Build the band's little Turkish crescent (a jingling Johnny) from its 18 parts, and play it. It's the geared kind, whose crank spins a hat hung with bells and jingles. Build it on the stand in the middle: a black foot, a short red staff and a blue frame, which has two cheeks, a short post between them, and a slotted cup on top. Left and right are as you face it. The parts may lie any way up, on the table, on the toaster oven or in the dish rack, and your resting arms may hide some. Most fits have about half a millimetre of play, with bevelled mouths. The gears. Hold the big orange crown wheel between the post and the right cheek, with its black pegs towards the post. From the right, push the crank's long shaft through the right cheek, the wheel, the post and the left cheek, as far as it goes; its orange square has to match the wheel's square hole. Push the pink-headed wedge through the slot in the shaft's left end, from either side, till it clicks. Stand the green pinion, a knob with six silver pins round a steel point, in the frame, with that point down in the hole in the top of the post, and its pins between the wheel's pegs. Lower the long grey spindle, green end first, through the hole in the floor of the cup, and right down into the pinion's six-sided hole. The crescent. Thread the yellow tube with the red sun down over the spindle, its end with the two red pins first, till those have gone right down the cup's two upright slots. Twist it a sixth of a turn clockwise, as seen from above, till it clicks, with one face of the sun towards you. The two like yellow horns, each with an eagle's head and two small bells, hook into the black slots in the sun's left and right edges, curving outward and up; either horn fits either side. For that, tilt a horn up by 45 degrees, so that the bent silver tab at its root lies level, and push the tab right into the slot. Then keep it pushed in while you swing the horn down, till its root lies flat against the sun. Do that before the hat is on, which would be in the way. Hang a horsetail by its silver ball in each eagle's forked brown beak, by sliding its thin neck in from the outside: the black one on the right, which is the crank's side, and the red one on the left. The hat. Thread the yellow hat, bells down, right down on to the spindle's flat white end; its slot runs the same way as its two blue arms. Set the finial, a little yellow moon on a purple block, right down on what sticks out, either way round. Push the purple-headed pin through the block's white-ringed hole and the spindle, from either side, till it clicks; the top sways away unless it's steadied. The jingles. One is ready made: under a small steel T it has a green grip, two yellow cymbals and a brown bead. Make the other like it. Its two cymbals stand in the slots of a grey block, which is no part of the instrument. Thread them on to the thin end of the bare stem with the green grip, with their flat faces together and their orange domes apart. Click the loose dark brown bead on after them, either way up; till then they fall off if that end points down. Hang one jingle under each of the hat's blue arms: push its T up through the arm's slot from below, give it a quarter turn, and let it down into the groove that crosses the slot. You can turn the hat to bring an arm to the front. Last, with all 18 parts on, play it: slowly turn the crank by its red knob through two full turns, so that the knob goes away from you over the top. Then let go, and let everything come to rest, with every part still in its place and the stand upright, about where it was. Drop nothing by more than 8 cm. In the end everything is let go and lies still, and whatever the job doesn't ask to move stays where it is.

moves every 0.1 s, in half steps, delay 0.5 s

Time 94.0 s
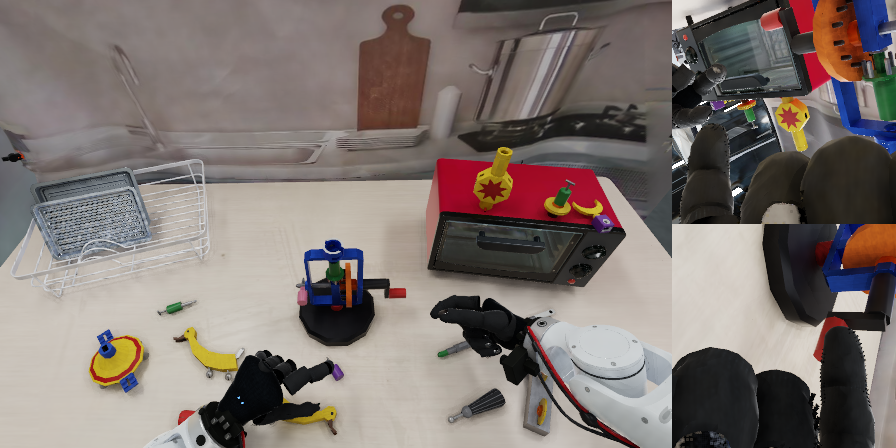C547 R544645330403482516506420440028e617585236 L490653305575562525535432564048e401599235

R528516497521484473500
R528516497520484475500
R527516495520482475500
R528518497520482475500
R528516497520482475500
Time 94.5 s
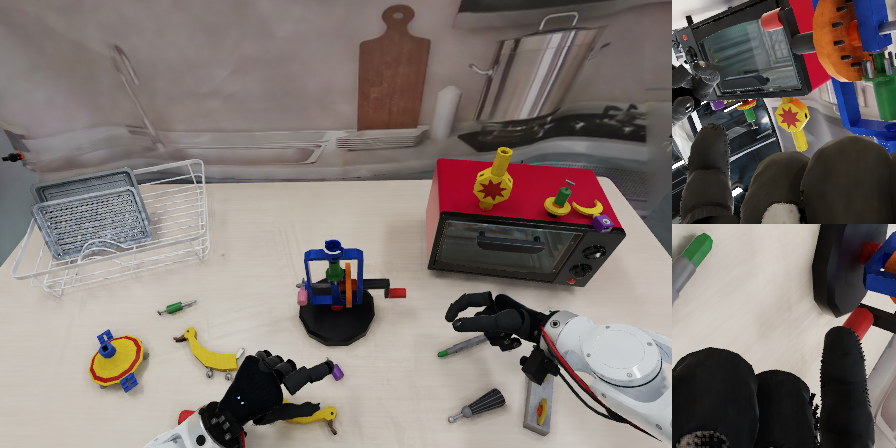C547 R551648329400503498500434425028e619582237 L490653305575562525535432564048e401599235

R528516497520482475500
R528516497519482476500
R528516497519480476500
R528516497520480475500
R527516498519480476500
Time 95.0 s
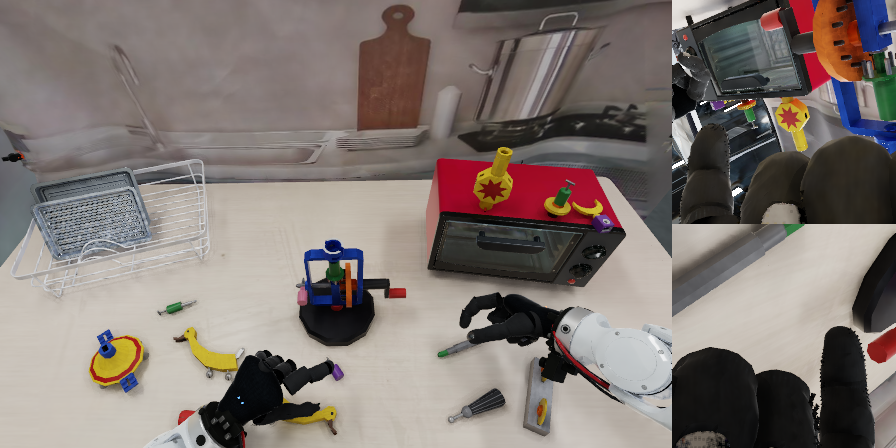C547 R557652328405526485499447415028e620579237 L490653305575562525535432564048e401599235

R528516497519480476500
R528514500519482476500
R527512498519480476500
R527512498520480475500
R527510498520482475500
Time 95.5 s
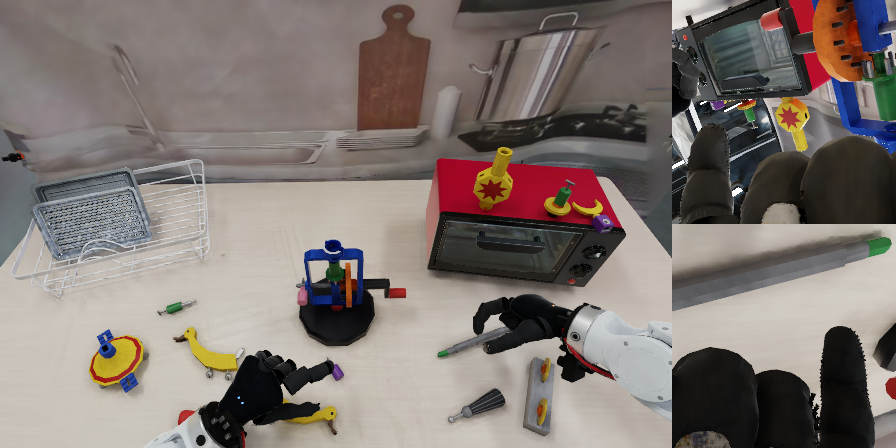C547 R564657326418551475506463407028e620578238 L490653305575562525535432564048e401599235

R514506501510490487500
R510504500510492490500
R514506501512488484500
R514506498511490486500
R507502501508494493500
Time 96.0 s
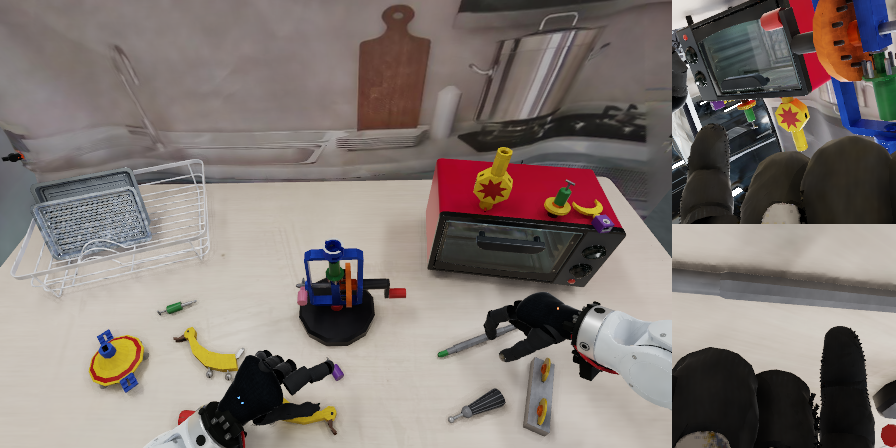C547 R572662325440575472518478404028e621576238 L490653305575562525535432564048e401599235

R506502499506496492500
R508504499509494489500
R508504499509492489500
R510506497509492489500
R507504498507496491500
